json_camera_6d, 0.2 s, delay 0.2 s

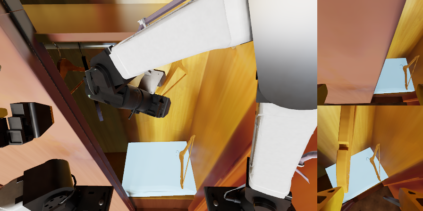R -9 -5 459, 40 9 91, 87 27 -40, 58. L -275 15 275, 4 -18 98, 100 0 -4, 94. Camera 437, 0 -73 -68
{"right": {"position": [-0.009, -0.005, 0.459], "rotation": [0.281, -0.959, -0.028, 0.874, 0.268, -0.405], "gripper": 0.058}, "left": {"position": [-0.275, 0.015, 0.275], "rotation": [-0.008, -0.983, -0.182, 0.999, 0.000, -0.045], "gripper": 0.094}}

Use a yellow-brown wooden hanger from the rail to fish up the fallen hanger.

{"right": {"position": [-0.032, -0.015, 0.471], "rotation": [0.293, -0.941, -0.167, 0.862, 0.336, -0.378], "gripper": 0.058}, "left": {"position": [-0.275, 0.015, 0.275], "rotation": [-0.008, -0.983, -0.182, 0.999, 0.000, -0.045], "gripper": 0.094}}
